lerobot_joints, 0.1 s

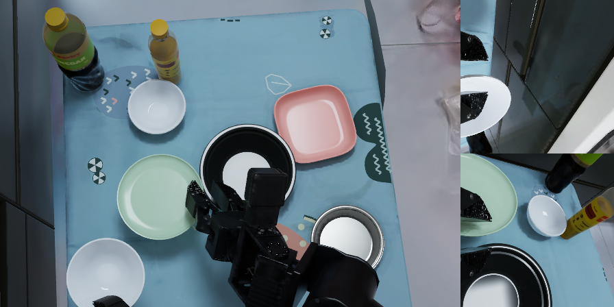R joints 0 -16 43 -110 -60 23 -46, 386 45 94, 66 31 -68, 2 -91 -41, 3. L joints 34 8 -44 -107 18 -64 75, 205 200 161, 62 61 -50, 73 -20 65, 5. Camera 163 23 1158, 25 -2 -97, -9 -100 0
{"right_j1.pos": 0.0, "right_j2.pos": -16.4, "right_j3.pos": 42.5, "right_j4.pos": -110.2, "right_j5.pos": -59.5, "right_j6.pos": 22.8, "right_j7.pos": -46.3, "right_grip.pos": 4, "left_j1.pos": 34.0, "left_j2.pos": 8.1, "left_j3.pos": -44.4, "left_j4.pos": -106.7, "left_j5.pos": 18.5, "left_j6.pos": -64.0, "left_j7.pos": 75.3, "left_grip.pos": 6}

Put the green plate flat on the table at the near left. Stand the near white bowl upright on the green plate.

{"right_j1.pos": 1.5, "right_j2.pos": -14.4, "right_j3.pos": 45.2, "right_j4.pos": -107.9, "right_j5.pos": -56.4, "right_j6.pos": 20.2, "right_j7.pos": -45.8, "right_grip.pos": 0, "left_j1.pos": 34.0, "left_j2.pos": 8.0, "left_j3.pos": -44.4, "left_j4.pos": -106.6, "left_j5.pos": 18.4, "left_j6.pos": -64.1, "left_j7.pos": 75.3, "left_grip.pos": 0}
